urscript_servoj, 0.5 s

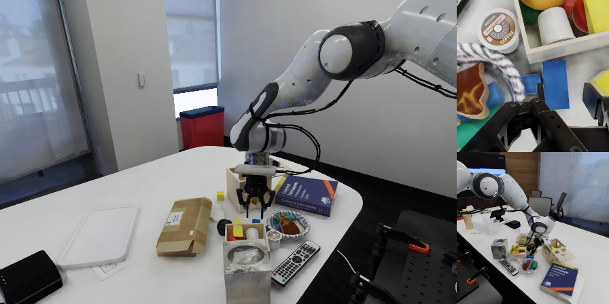R joints -16 61 -2 -83 22 124 32, 594 -121 58, -21 37 -90, 91 42 -3, 46. Camera 158 544 616, 59 -72 -37, -78 -63 -3
servoj([-0.2725, 1.0724, -0.0408, -1.4410, 0.3899, 2.1564, 0.5500])
rq_move(120)

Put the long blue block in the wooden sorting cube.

servoj([-0.2883, 1.1634, -0.0355, -1.3480, 0.3844, 2.1563, 0.5256])
